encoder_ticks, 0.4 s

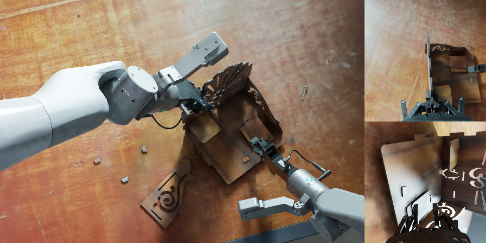R joints -1 45 -63 -83 -44 16 -12, 332 -169 55, 72 34 -60, 54 26 80, 24. L joints -80 18 126 -80 -90 14 0, 441 -48 191, 23 -54 -81, -89 -45 5, 3. Camera 143 44 1075, 26 -5 -96, -17 -98 0
2041,2558,1333,1102,1544,2234,1914,24,1132,2251,3478,1135,1027,2211,2043,3

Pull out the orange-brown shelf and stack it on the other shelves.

2033,2432,1322,1227,1498,2245,1748,24,1137,2250,3484,1135,1026,2218,2047,0
